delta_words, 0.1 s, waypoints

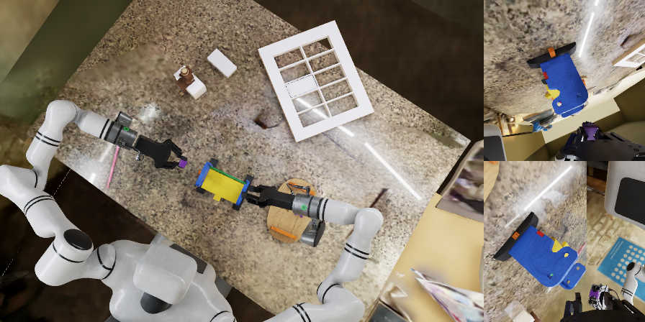R 27 955 18, -87 44 22, -49 -75 -45, 39. L -169 965 107, 86 36 -36, 49 -35 80, 19. Camera 1163, 1 99 11, 100 -1 0

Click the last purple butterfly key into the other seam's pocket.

R left 16 up 17 away 8 tipnear 2 cw 4 tipleft 7 open 1 L right 28 up 21 near 13 tipnear 2 ccw 1 tipright 5 close 19
